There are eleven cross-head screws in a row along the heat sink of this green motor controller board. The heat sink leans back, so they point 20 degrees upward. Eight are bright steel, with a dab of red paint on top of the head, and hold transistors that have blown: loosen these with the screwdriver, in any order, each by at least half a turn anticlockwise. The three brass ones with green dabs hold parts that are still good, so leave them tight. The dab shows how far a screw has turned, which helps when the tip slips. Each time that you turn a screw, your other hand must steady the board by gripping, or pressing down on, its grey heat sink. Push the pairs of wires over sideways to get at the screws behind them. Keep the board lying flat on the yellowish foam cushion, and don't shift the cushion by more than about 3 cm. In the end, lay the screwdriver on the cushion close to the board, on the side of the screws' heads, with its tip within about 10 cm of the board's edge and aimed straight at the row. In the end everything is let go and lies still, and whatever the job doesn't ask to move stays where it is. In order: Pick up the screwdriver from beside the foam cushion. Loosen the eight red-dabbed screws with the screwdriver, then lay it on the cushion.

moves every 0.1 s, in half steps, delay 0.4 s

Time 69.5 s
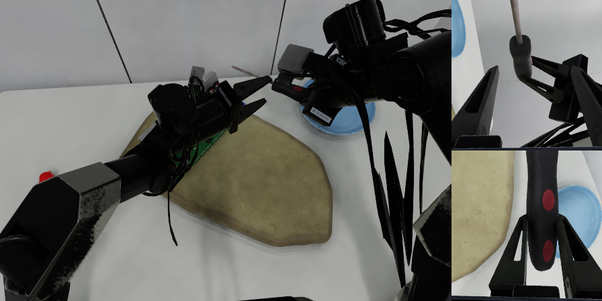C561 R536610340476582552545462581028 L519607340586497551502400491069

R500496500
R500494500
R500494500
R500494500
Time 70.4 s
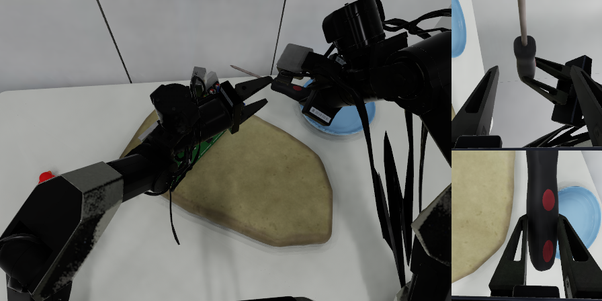C561 R536610340476582552545462581028 L519607341586497551502400491069

R500494500 L517504512496500498476
R500496500 L528508521496498496476
R500494500 L534514523496498498486
R500494500 L525516516
R500496500 L521510514498500500494
R500494500 L517502512500500498494
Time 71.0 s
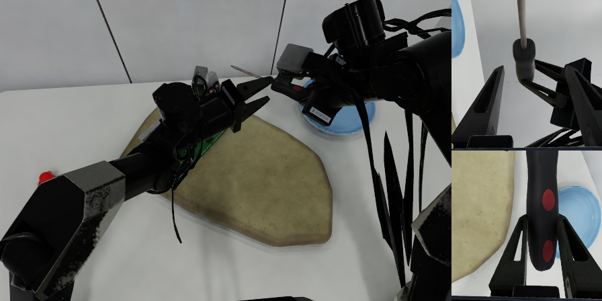C561 R536610340476582552545462581028 L521607342585497552501400493053

R500494500 L517502510
R500494500 L515504509
R500494500 L513502509
R500494500 L509500507
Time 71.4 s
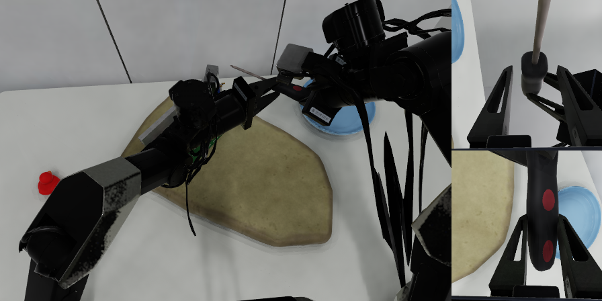C561 R536610340476582552545462581028 L526609345585497552500400494042

R500494500 L504500502
R500494500
R500494500 L500500500500500500460
R500494500 L500500500500500500460
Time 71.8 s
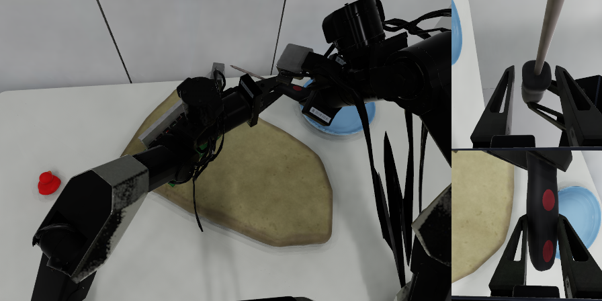C561 R536610340476582552545462581028 L528609347585497552500400494040

R500492500 L500500500500500500474
R500494500 L500498500500500500478
R500496500 L500500500500500500478
L500500500500500500478
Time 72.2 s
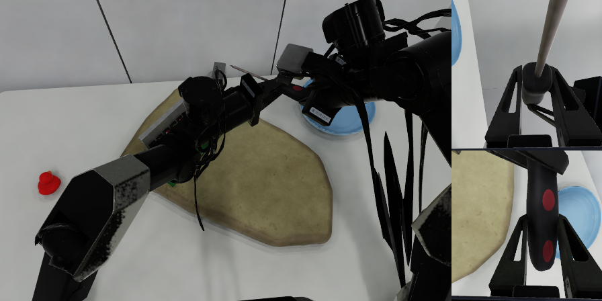C561 R536610340476582552545462581028 L529609347585497552500400494025

R500496500500502500517
R500496500500502500517
R498496502502500500514
L498496500
L498494500
L498494500
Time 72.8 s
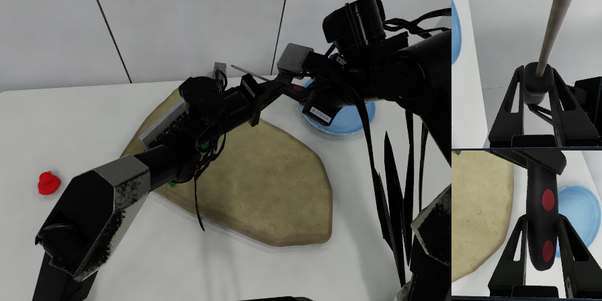C561 R536609340476581553546462580035 L529610347585497552500400495023

L498494500
R500504500503498512500 L498494500
R498502500506494527500 L498494500
R505502494505492533500 L498494500
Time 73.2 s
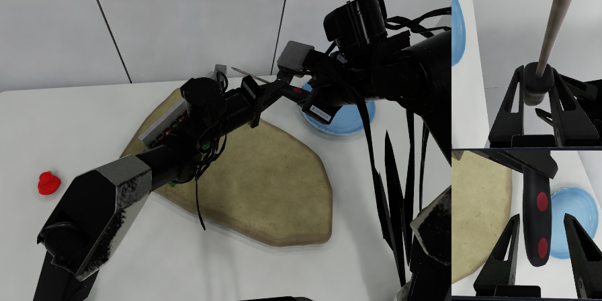C561 R536608340476581554546461580043 L529611347585498552501400496023

R510500497507494535500 L498494500
R508504499507494535506 L498494500
R508506499507494535506 L498494500
R508504499507494535506 L500494498
R508504499507494533500 L500496498
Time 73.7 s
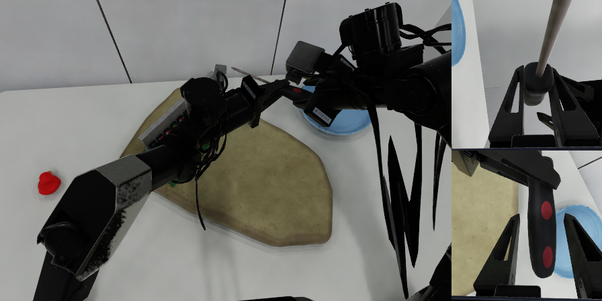C561 R534608340459572555548466581043 L529611347585498552501400496023

R506504501507492533500
R506504501507492535500
R508506501507494535500
R506506501507494533500
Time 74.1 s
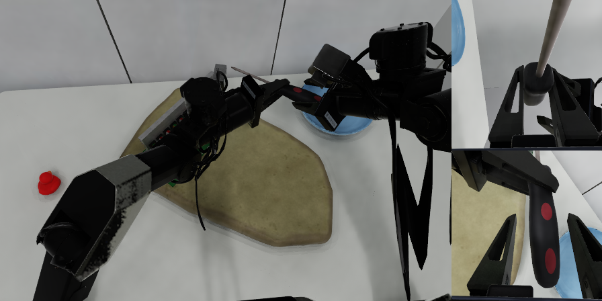C561 R533608340439556556551473582049 L529610347585498552500400496023

R506506501507494533505
R506506501505492531505
R506508501505494529505
R504508502506494527500
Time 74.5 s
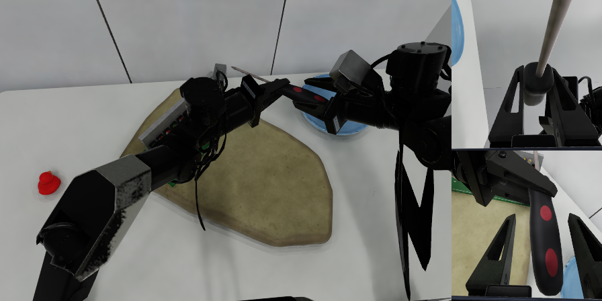C561 R533607340424536555551481584050 L529610347585498552500400496023

R504512500504494524500
R504512502504494524500
R504510500504494522500
R504512500504494522500
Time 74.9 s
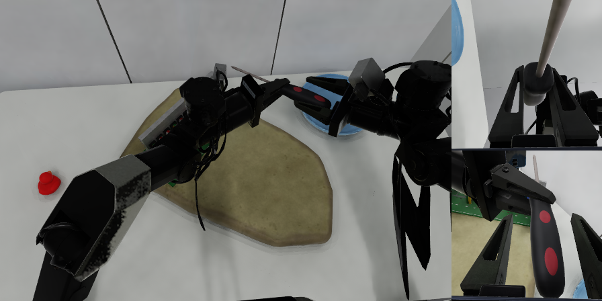C561 R533606340417517552551487585055 L529610347585498552500400495023

R504510500503496512500
R504512502
R502506502
hold
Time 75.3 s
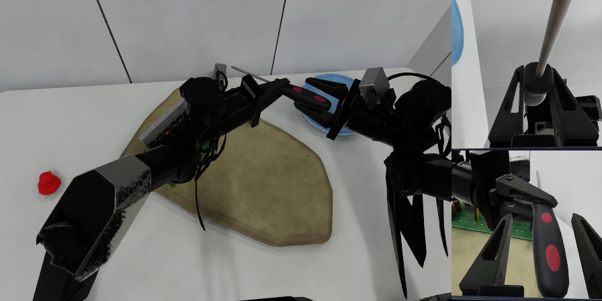C561 R533606340412498548548493587056 L529610347585498552500400495023

hold
R508510503498496498481
R512518505496492498481
R511514507498496498489
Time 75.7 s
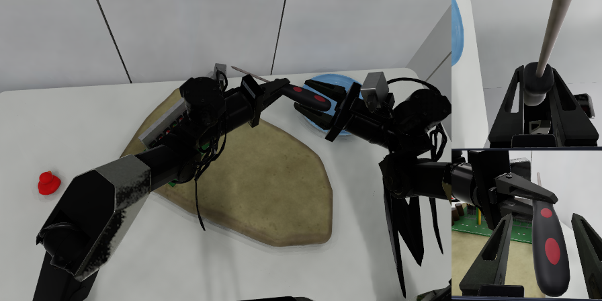C561 R534607340412495547548495588056 L529610347585498552500400495023

R505508507
R502500502500500500461
R502498502500500500461
R500498502500498500474
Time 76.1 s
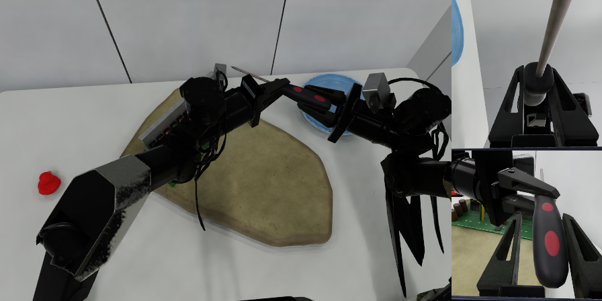C561 R535609340411496545545495589039 L529610347585498552500400495023

R500498502500498500474
R500498500500498500474
L500500500500500500522
L500500500500500500522
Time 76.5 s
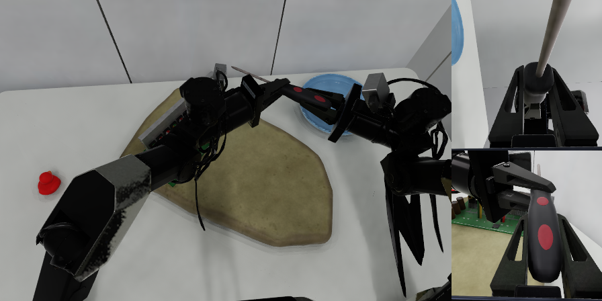C561 R535610340411496545545495589026 L529610347585498552500400495023

L500502500500500500518
L500504500
R502496502 L502504502
L500504502
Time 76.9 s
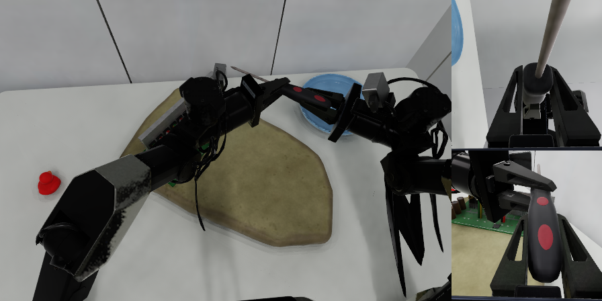C561 R535610340410497544544496589026 L529610347585497552500400495033

L500506500
L475506488500500504500
L448502475499500506500
L444496475
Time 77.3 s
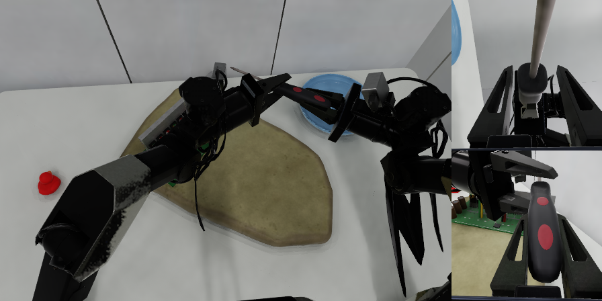C561 R535610340410497544544496590026 L529609347585497552499400495043

R498504500492504501490 L439476488509500513500
R496506500484508500490 L438466496514504525500
R496504500486506501490 L445468505510502521500
R496500498486506501490 L445456507512502519500
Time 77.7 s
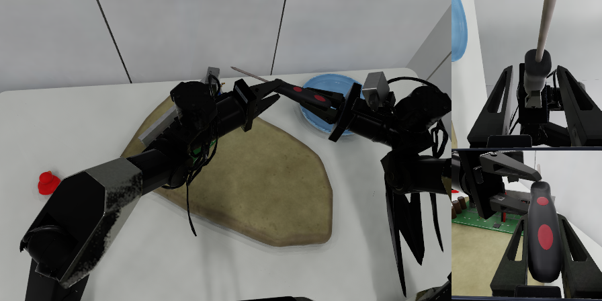C561 R535610341410497544544496590026 L524610344585499552501400495043

R494504499484506500490 L445456503514506525500
R494500497488504499490 L458464502508504517500
R494500497488506499490 L456462516512500517500
R494502499482508500490 L458472524514502527500
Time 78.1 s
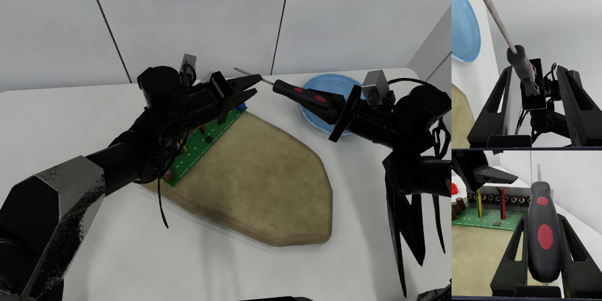C561 R536611341412501548548504588026 L513605343586506550515402487043

R490502497480508500490 L449476525515502532500
R490502497480508500490 L441484527515502532500
R492502497480508500490 L440508520513504533500
R492502497480508500490 L438520516513504533500
